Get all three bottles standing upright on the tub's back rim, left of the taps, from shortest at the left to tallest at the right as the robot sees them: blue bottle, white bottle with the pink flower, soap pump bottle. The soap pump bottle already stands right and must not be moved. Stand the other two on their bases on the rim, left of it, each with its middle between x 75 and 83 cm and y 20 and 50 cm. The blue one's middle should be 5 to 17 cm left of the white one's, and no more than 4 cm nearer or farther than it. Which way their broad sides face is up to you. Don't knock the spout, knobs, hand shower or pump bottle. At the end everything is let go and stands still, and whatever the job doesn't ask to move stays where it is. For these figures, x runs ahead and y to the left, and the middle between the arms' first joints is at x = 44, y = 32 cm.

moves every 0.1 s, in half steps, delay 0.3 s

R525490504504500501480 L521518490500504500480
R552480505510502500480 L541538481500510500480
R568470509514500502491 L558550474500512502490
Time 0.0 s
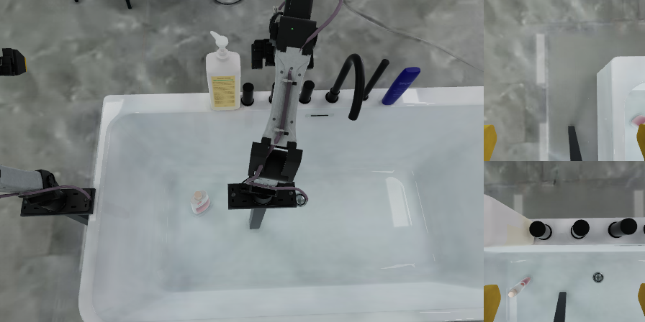C569 R526682393496589546600501505094 L350681386499589546600499504094

R569460513520494501500 L560548469502512502500
R566452517522490500500 L558548470502510502500
R539460516520488501500 L535532480
R539462516520488501500 L535534480500502502500
R549460516522490500500 L541540481502504502500
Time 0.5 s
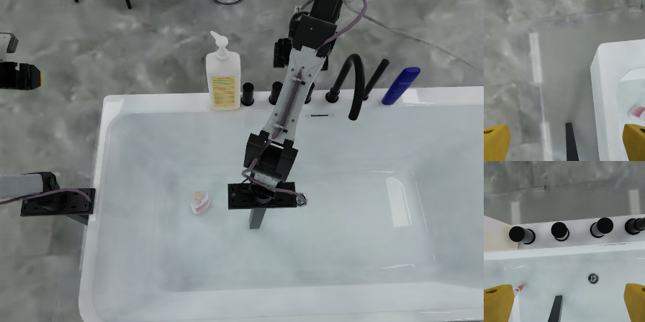C569 R539680393499587549600502498075 L361690382504589545600498494075

R568454517524492500500 L552550473500508502500
R550460518520490499500 L539538479
R549462516522490498500 L537540479502502502500
R555460515524490500500 L543544478502504502500
R569458514524492500500 L550552473500506502500
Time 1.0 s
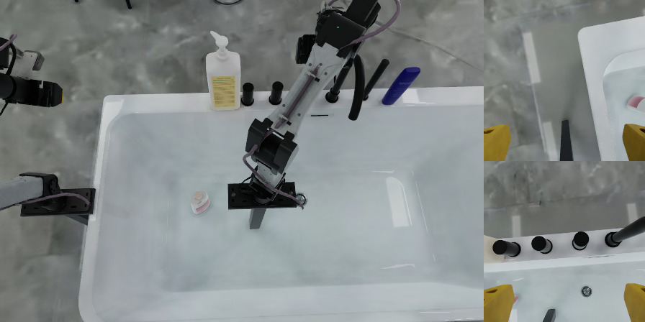C569 R554675394498582557600503498075 L372700376508590543599498485075

R549464516522490498500 L535540480
R547468514522490498500 L535542482502500502500
R555466513524490498500 L541544481504502501500
R571464514526492498500 L549554475502504502500
R553470515522492498500 L533542480
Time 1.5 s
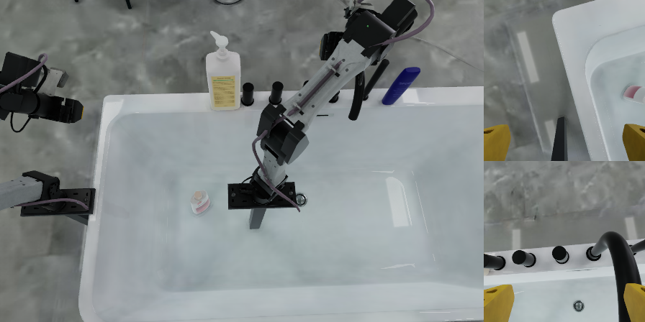C569 R567673396497576565600505499075 L382710371510590541597499478075

R553474513522492498500 L533542482502500502500
R559472512524492496500 L539544481504502501500
R575474511526494496500 L547554476502504502500
R557478513522494496500 L531544482
R557484511520492497500 L532546484502500502500
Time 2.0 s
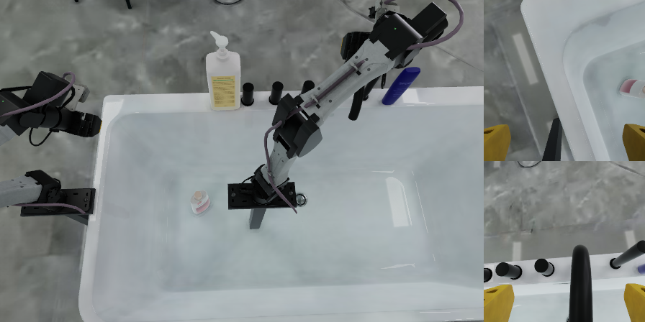C569 R581671397497569572600505499075 L393720366513591540595499470075

R561486510522492496500 L539552481502502502500
R572492508524494496500 L547562476501504504500
R556494509520494497500 L531550480
R554498507520494497500 L530548483503500504500
R556502507521494494500 L537552481504502501500
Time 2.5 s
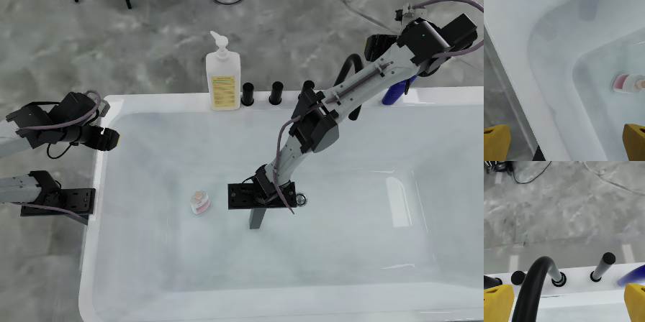C569 R596672398498563578600505499075 L404731361516591539593499462075

R568510505522494496500 L543562476502504502500
R551510503518494499500 L527550481501502504500
R549518504518494497500 L527550481501502504500
R549520502517494495500 L535554480502504502500
R553536499516494499500 L540566473503506504500
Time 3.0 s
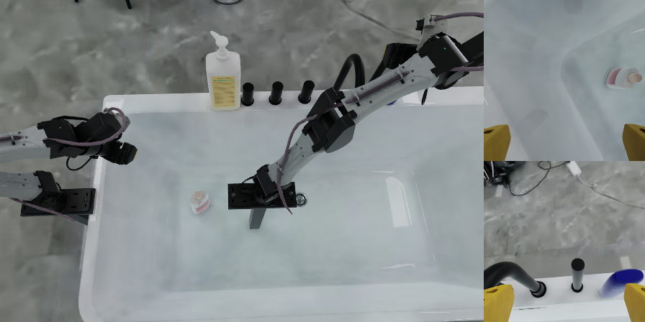C569 R609678398497556583600506499075 L413742356518591537590500457075

R543542501513494504500 L525552478
R540552499511494504500 L525552480501502504500
R538554498513494502500 L533554480502502502500
R544562497513494502500 L536566474503504504500
R534554496509494505500 L521552478
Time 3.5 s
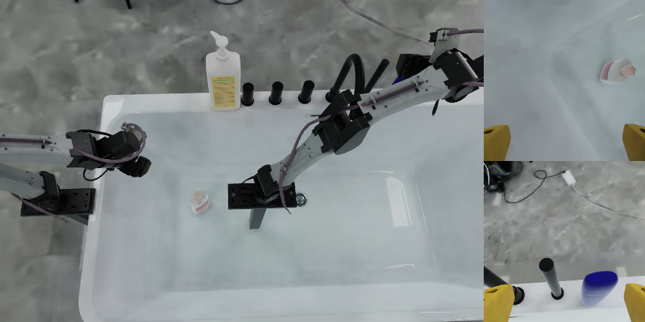C569 R620685398499551586600503500075 L422752351520591536588499452075

R530558497509494505500 L521552478503502504500
R530558497510494500500 L531554478504504501500
R534564494510496500500 L536566472503506504500
R525558494509496503500 L525550480
R519554493507496505500 L535544482504502499500
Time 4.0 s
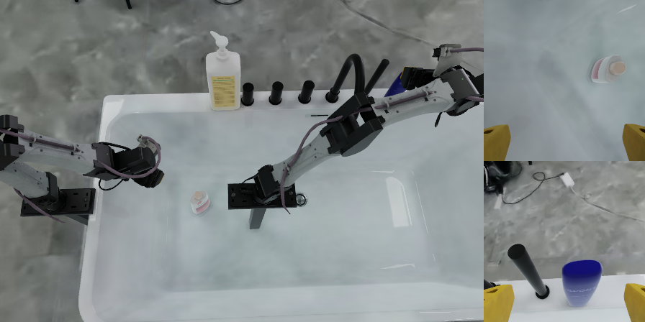C569 R627695397498548588600502501075 L430763346522591534585499448075

R517548495509496503500 L552544483505504493500
R519550495509496503500 L559554478503506495500
R513544494507496505500 L542542483
R507530495505496505500 L544542482504504497500
R502512498506496501500 L552548481505504493500
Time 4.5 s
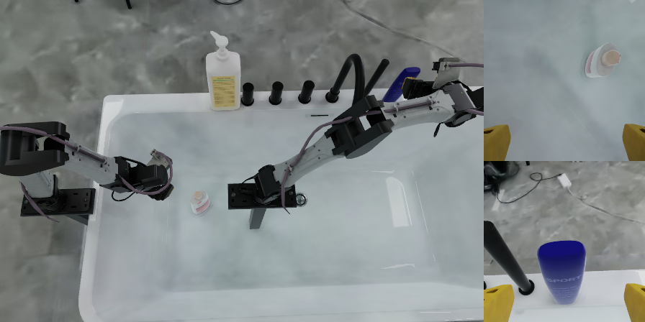C569 R633707396498545589600500502075 L436777340521592532582501443075

R500502500506496501500 L557560476503506495500
R500500498506496501500 L540546483
R500500498506496501500 L540548487504502497500
R500500498506498501500 L546550486503502495500
L544556484504504497500
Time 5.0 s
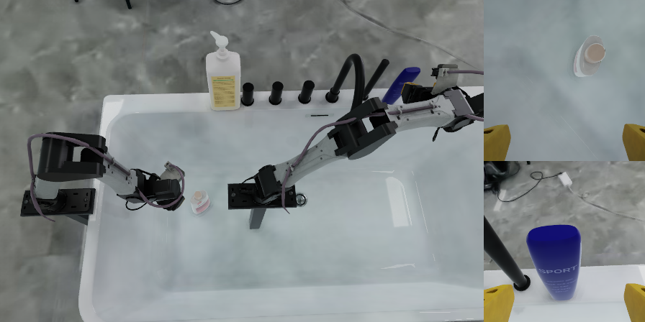C569 R634711396497545589600501502075 L443789335522593530579501439075

L536548488
L527528493503500495500
R500504500 L526524498505500495500
R500504500 L523524502505500495500
L523526502
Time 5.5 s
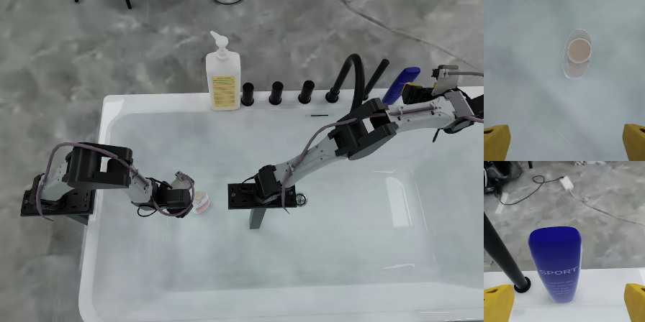C569 R634710396496543590600501503075 L449799332523593529578501437075

L517522503
L519518503
L519516503
L517516505
L517518503
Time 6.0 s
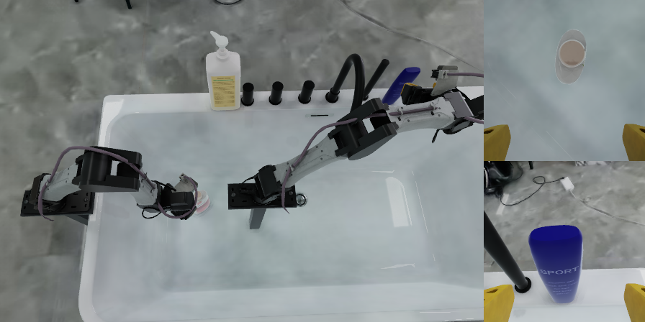C569 R634711396496543590600502504075 L451804332523593529577501437075

L515514504
L513508504
L511504504
L511502504
L511502504
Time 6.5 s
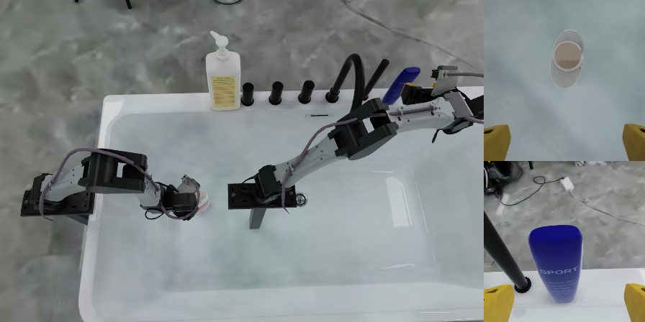C569 R634711396496543590600502504075 L453807332523593529577501437075

L507502503
L504500501
hold
hold
hold
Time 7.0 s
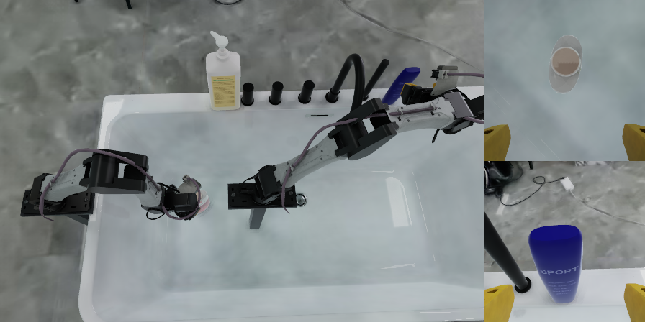C569 R634711396496543590600502503075 L454807332525592531578501437075

hold
R490520510500496500500 L501508506498510500500
R479540522500494500500 L502516514498520500500
R476544547498492500500 L504536522498526502500
R477530569500494500500 L501556528497528507500
R479516577 L500556526497524509500
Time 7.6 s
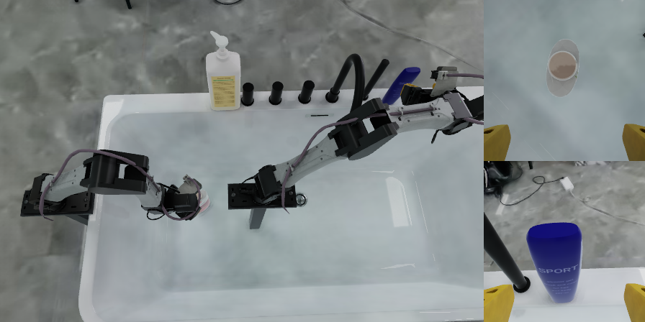C569 R634715396496543590600502503075 L456808332528591531576499434075

R479526568497496509500 L508560523495520507500
R485530555495500509500 L520560521496516503500
R495530541497502507500 L517552517496512501500
R495524527497502507500 L509548515494508503500
R493522515495500507500 L510542512494506503500
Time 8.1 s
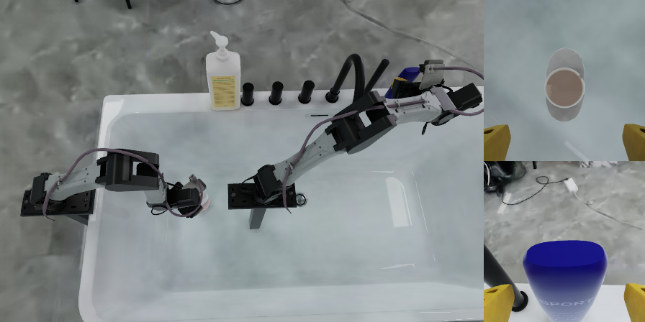C569 R631719408494542591600499507075 L459820338530591529568501426075

R496520511497500505500 L513538514494504501500
R496518511 L506532511494504501500
R494516511 L499524508494504503500
R493516509 L499520508496504503500
R493514509 L501518508
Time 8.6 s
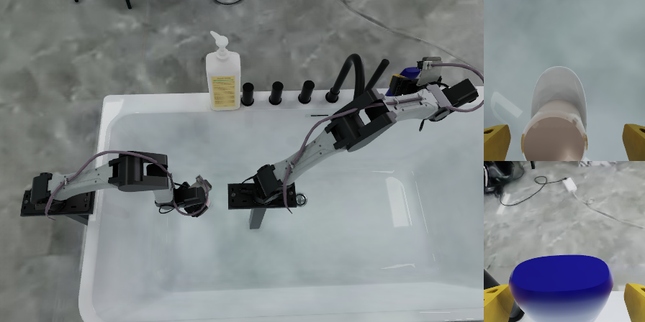C569 R632720410495542591600500506075 L462829340531591528566501425075

R495510507 L501518508
R498504502 L500518510
L498518511
L498518511494502503500
L493514507494502503500
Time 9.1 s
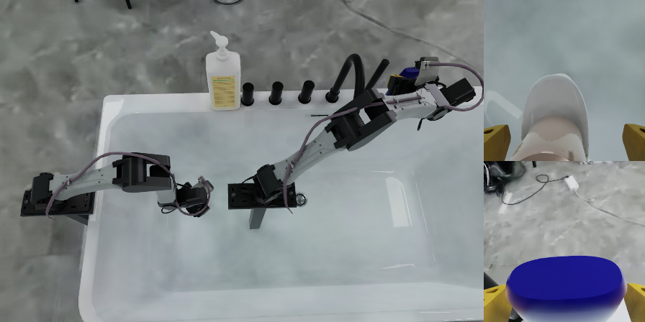C569 R631722411494543590600502506075 L463832341531591528565501424075

L493508505494502503500
L492506503494502503500
L492504503494502503500
L492504503494502503500
L492504503494502503500
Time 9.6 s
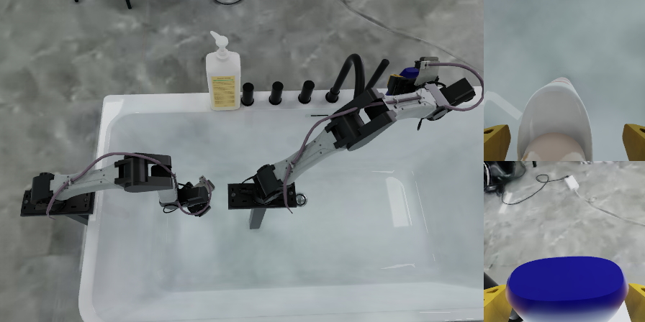C569 R631722411494543590600502506075 L464834342531591528565501424075

L492504503
L494504499
L495502497
L496502499
hold
hold
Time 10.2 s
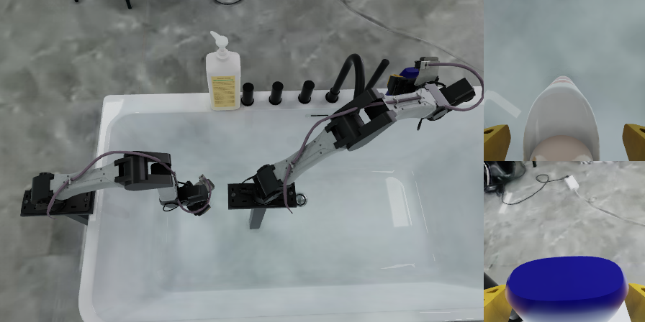C569 R631722411494543590600502506075 L463834342531592526564500424075

hold
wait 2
R500500500500500500460 L498500500500498500460
R500500500500500500460 L498500500500500500460
R500500500500500500460 L498500500500500500460
R500498500500500500460 L498500498500500500461
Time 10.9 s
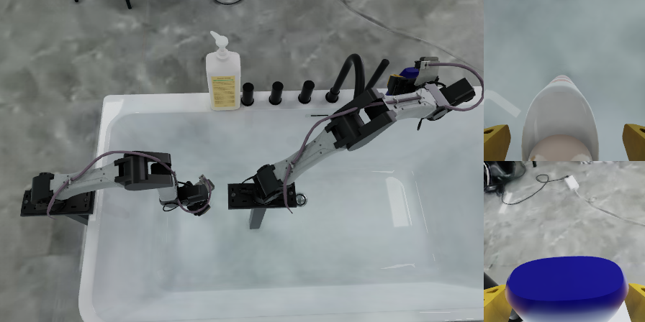C569 R631722411494543590600502506055 L463834342531592525564500423054

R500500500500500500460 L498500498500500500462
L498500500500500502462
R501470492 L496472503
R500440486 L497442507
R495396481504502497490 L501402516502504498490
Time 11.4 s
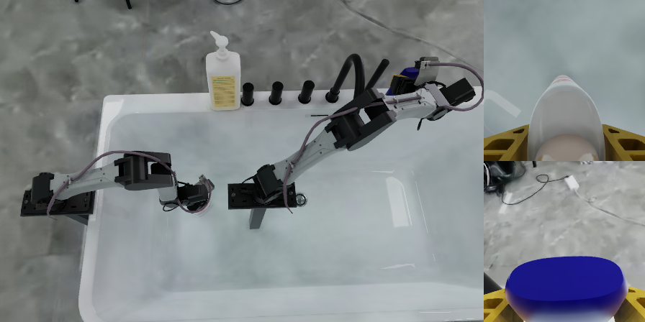C569 R631722411494543590600502506055 L463834342531592525564500423039

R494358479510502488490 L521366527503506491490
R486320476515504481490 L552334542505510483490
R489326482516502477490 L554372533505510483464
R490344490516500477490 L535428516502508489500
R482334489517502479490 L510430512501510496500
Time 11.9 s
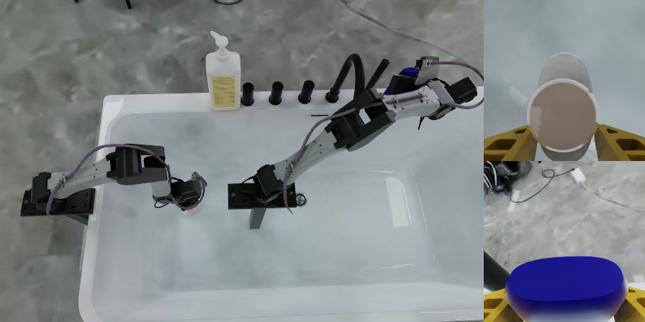C569 R628719409490546588599511505055 L456824343525594524564503423018

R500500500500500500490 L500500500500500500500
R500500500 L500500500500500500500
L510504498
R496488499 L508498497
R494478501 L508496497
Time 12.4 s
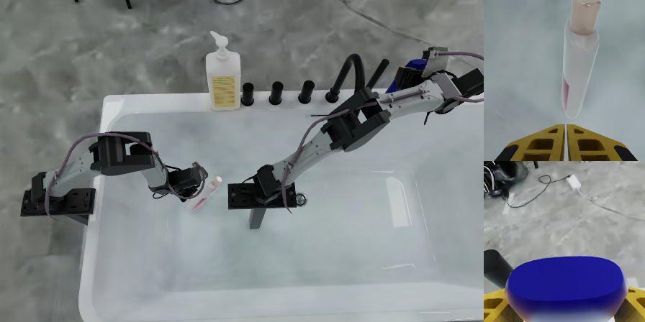C569 R628709408494546589600507503055 L457813347527593524562502421000

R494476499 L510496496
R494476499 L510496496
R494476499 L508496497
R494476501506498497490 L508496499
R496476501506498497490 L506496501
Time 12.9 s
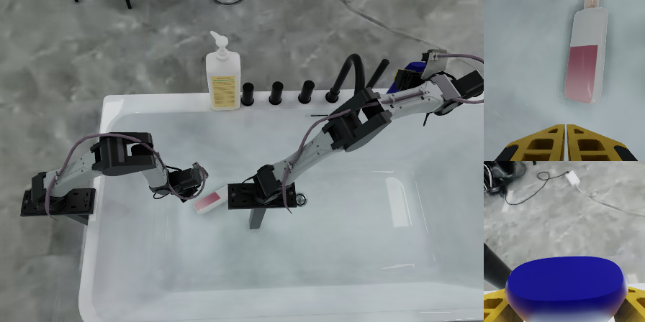C569 R628711407494547588600508503055 L457814347527593524562502421000

R496478501 L506496501
R496478501 L506496501
R498480500 L506496501
R498482498 L506496501
R500482498 L506496501
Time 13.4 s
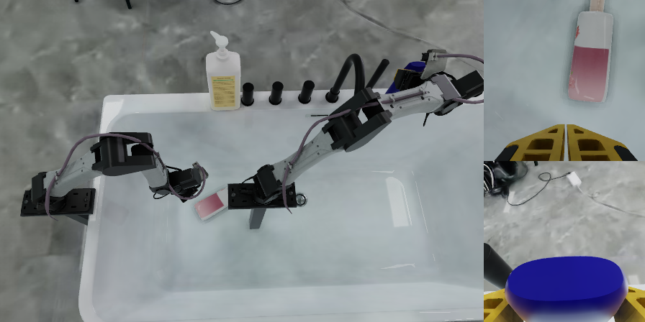C569 R628711408493546588600508504055 L457814347527593524562502421000

R500484498 L506496501
R500486498 L506496501
R500488498 L506496501
R500494500 L506496501
L504498501
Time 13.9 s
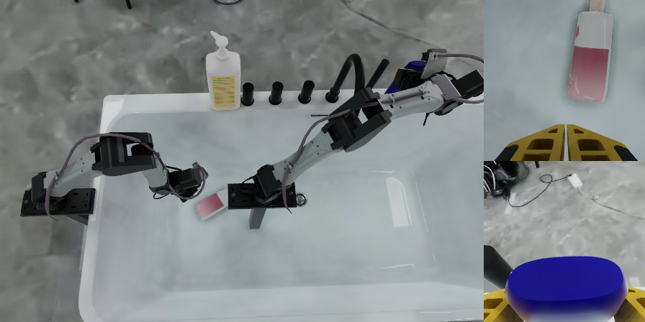C569 R627709408493545589600508504055 L457814347527593524562502422000

R502504500
R502504500
R500504500
R497478494500502500490 L500498500500500500540
R492452491504502497490 L502498500500500500540
R486424488505502495490 L502498500500500500540
R482402487509502492490 L500498500500500500535
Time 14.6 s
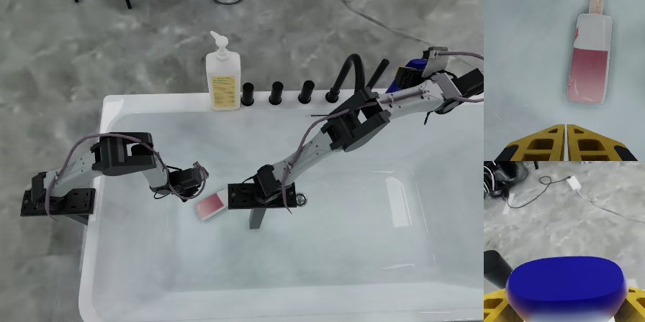C569 R627708408493545589600506504055 L458813347528593524562502422016

R480396489509502490490 L500498500500500500525
R480394491510502490490 L500498500500500500509
R478396492511502492490
R476396492509504492490
R483422495507502495490
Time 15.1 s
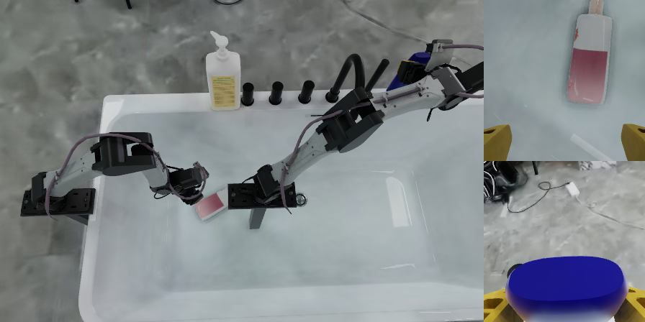C569 R624696405495543590600503503055 L458813347528593524562502422073

R479422495507502495490
R475420496507502495490
R471410495507504495490
R475424498507502493490
R469420499507502495490
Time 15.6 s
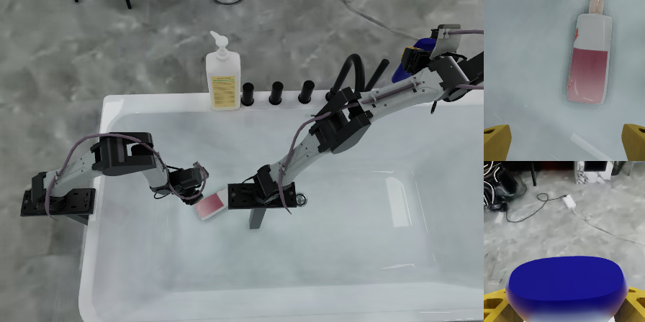C569 R619679403498538592600499502055 L458813347528593524562502422074

R464422500508502497490
R460416501508502497490
R468430501506502497490
R460430503505502495490
R452432506
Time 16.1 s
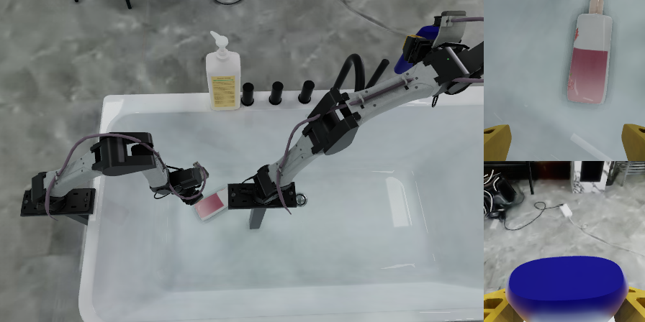C569 R614665401502534594600496500055 L458813347528593524562502422074

R442426508
R459442507
R456444505503504495490
R450448505
R440448506
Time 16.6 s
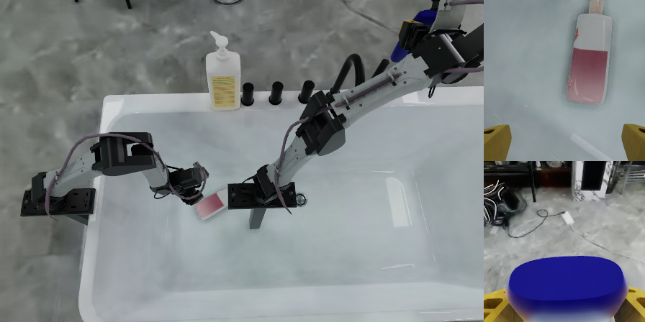C569 R604652401501531595600494501055 L458813347528593524562502422074

R457468507
R459472507498506500490
R450474505496506501490
R434472505496506503490
R452484504497506505490
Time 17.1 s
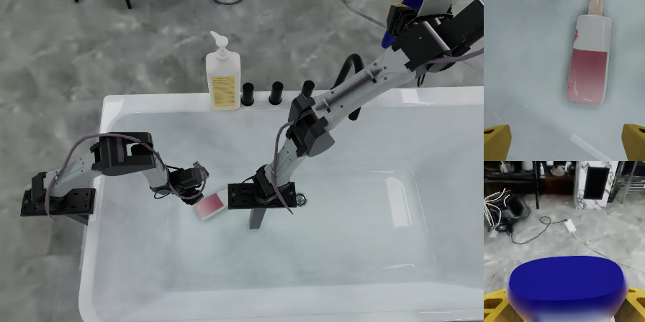C569 R593642401502529596600492501055 L458813347528593524562502422074

R454498504495506507490
R454512504491508508490
R444516506491508508490
R463510506493508505490
R462512501493508505490
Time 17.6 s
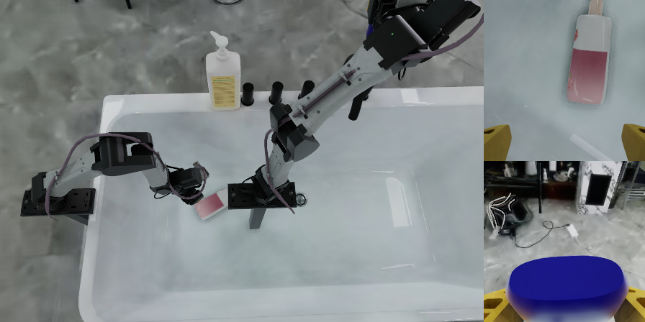C569 R578635400501528596600491502055 L458813347528593524562502422074

R456522502491508506490
R445530501489508508490
R466522502493508505490
R467522499493510505490
R462532501491510506490
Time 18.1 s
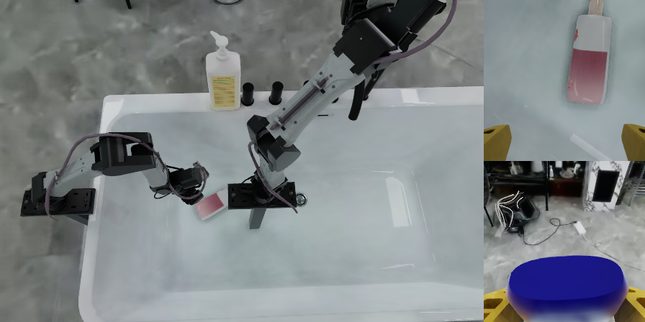C569 R562635398499530595600492503055 L458813347528593524562502422074

R449540501489508508490
R472528501491510506490
R474528500490512504490
R468538501489512506490
R454546502489512506490
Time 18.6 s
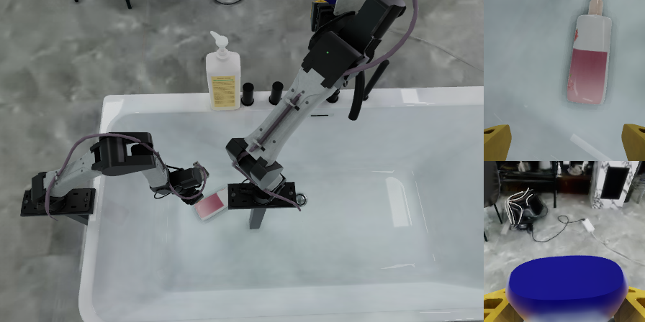C569 R547636395497530595600493505055 L458813347528593524562502422074

R476534502490514504490
R480534501490516504490
R474542504489516504490
R460550505487514506490
R483536507490516504490
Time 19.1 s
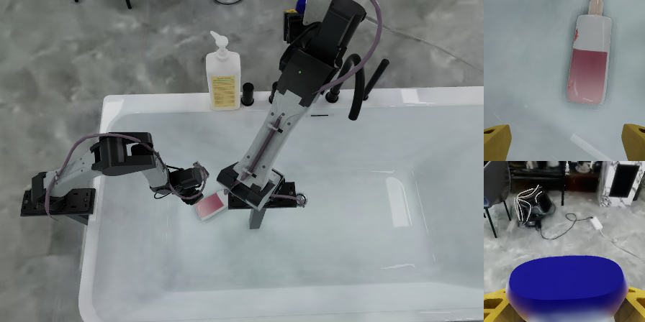C569 R534640391496532595600493507055 L458813347528593524562502422074

R487534506492520503490
R481538509490520502490
R475542508488520502490
R488536510490522502490
R511526516492526499490
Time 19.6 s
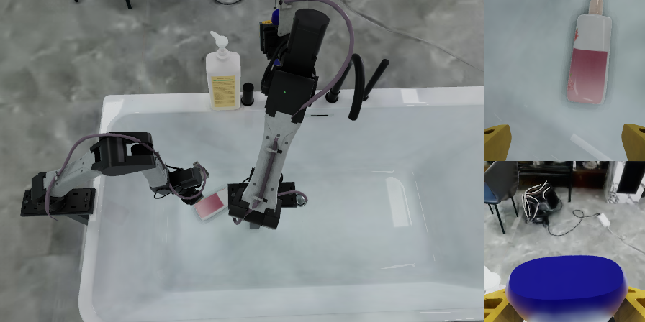C569 R520646388491534593599495512055 L458813347528593524562502422074

R513524518494526499490
R507522519494522499490
R503522516494518499490
R505520517495518497490
R507518517495518497490
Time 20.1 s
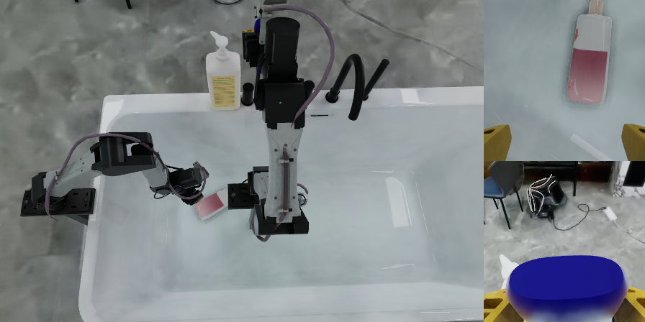C569 R514649387491536593599497510055 L458813347528593524562502422074

R505518517495518497490
R505516517495518497490
R503516518495516497490
R509514519495516497490
R514514520495516497490
